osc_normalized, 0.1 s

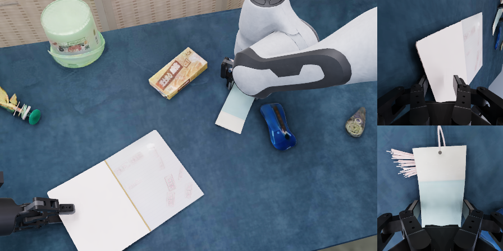R 621 -254 13, 0 0 -100, -59 -81 0, 66. L 380 232 35, 6 -76 -65, 5 -65 76, 42. Camera 119 3 859, 45 -10 -89, -21 -98 0

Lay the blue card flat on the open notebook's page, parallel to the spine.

[-0.003, 0.001, 0.100, -0.009, -0.001, 0.070, 0.39, 0.000, 0.000, 0.000, 0.000, 0.000, 0.000, 0.01]
